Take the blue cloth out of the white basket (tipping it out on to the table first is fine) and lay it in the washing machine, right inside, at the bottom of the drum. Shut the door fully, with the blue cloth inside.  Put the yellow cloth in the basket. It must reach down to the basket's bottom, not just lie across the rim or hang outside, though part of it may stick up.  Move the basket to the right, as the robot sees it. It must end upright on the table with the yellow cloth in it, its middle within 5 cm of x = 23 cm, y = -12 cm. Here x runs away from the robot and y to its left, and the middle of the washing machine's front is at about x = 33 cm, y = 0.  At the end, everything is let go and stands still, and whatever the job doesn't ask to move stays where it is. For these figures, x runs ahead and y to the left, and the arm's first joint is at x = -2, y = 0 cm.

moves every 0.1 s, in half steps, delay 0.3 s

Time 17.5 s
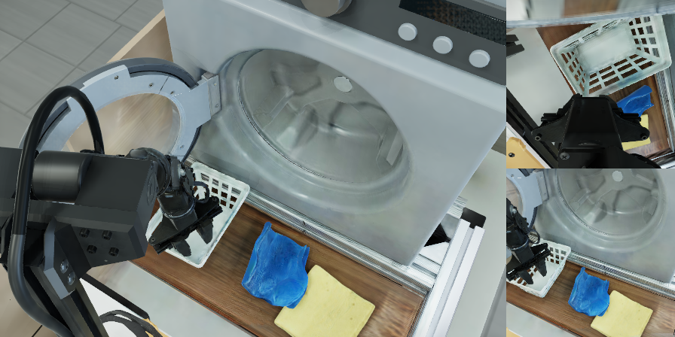C557 R482657324507600502417507444021

R534508500500538506505
R536510499498540502505
R536510501500540502506
R536512501500540502500
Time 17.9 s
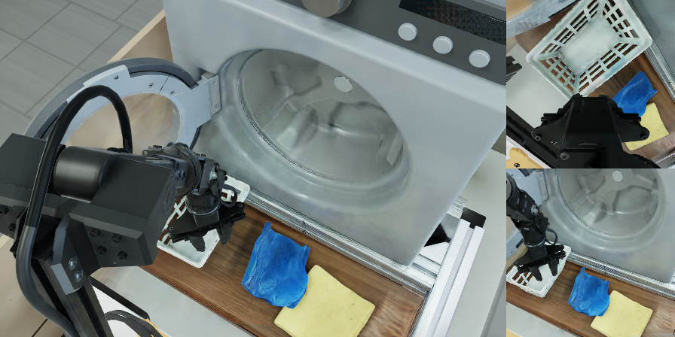C557 R487657324501600502406502467022

R536514501500542500507
R536514501500542500505
R532514502500536500507
R528512504500530500505
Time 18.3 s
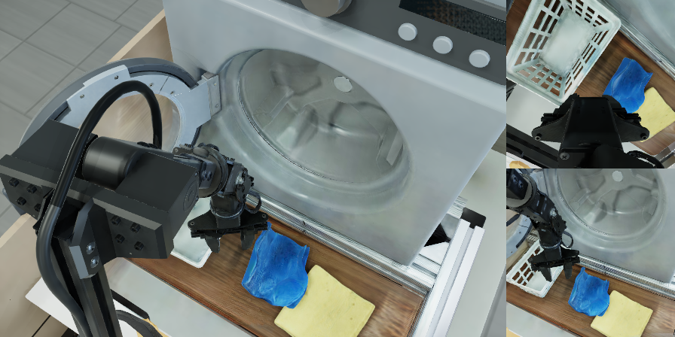C557 R494659324500600501400500493030

R524510502500526500500
R516508501502516500500
R514506501502514500500
R514506503502516498500
